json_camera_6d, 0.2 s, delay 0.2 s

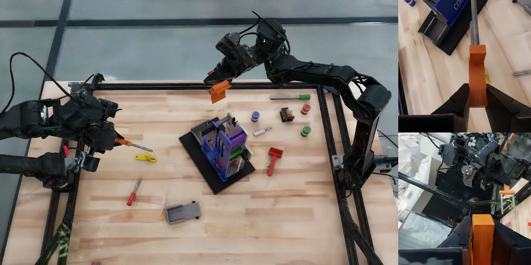R 27 -139 857, -84 47 -27, -24 11 96, 12. L -222 22 900, 58 21 79, -31 95 -3, 13. Camera 1041, -1 -43 -90
{"right": {"position": [0.027, -0.139, 0.857], "rotation": [-0.483, -0.875, -0.018, -0.243, 0.115, 0.963], "gripper": 0.012}, "left": {"position": [-0.222, 0.022, 0.900], "rotation": [0.756, 0.228, -0.614, -0.311, 0.950, -0.030], "gripper": 0.013}}

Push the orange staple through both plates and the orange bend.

{"right": {"position": [0.031, -0.142, 0.879], "rotation": [-0.511, -0.860, 0.013, -0.229, 0.150, 0.962], "gripper": 0.000}, "left": {"position": [-0.222, 0.022, 0.900], "rotation": [0.757, 0.227, -0.613, -0.310, 0.950, -0.031], "gripper": 0.000}}
